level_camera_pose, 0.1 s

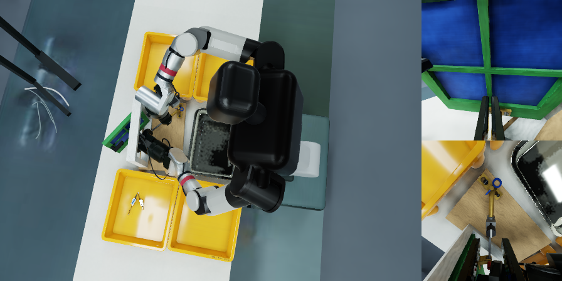R -226 1310 385, -1 100 5, 64 4 -77, 30. L -369 1341 302, -82 20 54, 55 1 83, 0. Camera 1457, 0 98 20, 100 0 0
R444827346499600505564504423030 L408835325418520554555501583000

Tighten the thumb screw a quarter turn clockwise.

R444829346499600505564504423030
